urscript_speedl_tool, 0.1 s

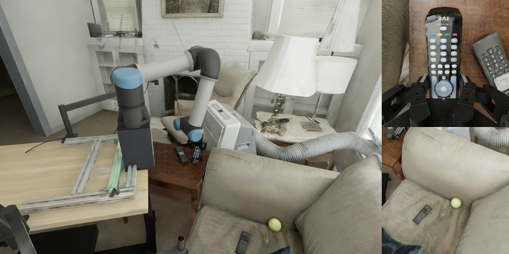R 43 800 1116, 0 100 0, -98 0 20, 46. Camera 866, 0 48 88, 100 0 0

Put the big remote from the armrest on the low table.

speedl(in_tool([-0.003, -0.001, -0.005, 0.01, -0.06, 0.01]), a=5)
rq_move(238)
